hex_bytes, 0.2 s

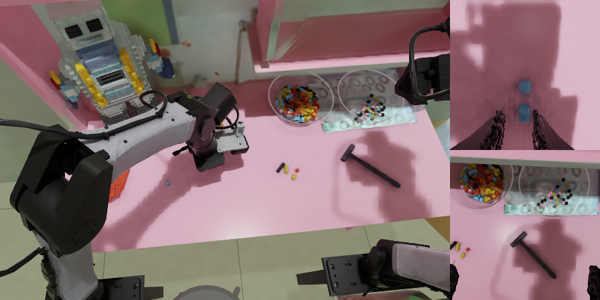R 348 397 311, -6 88 48, 99 0 11, 94. L -34 675 291, 13 99 4, 29 0 -96, 24. Camera 704, 0 90 43, 100 0 0

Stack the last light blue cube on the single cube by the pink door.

8008008008008008000007EC7FF7378117F677CBD6
